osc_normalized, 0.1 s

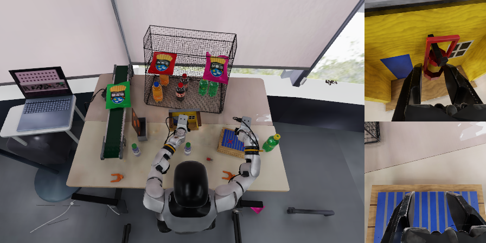R 399 -311 102, 55 -17 -82, -29 -96 1, 42. L 485 9 76, 88 -15 -46, -17 -98 0, 27. Camera -146 44 1126, 51 -2 -86, -1 -100 2

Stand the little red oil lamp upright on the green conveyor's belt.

[0.000, 0.000, 0.000, 0.000, 0.000, 0.000, -0.05, -0.032, 0.002, 0.017, 0.000, 0.000, 0.000, 1.00]
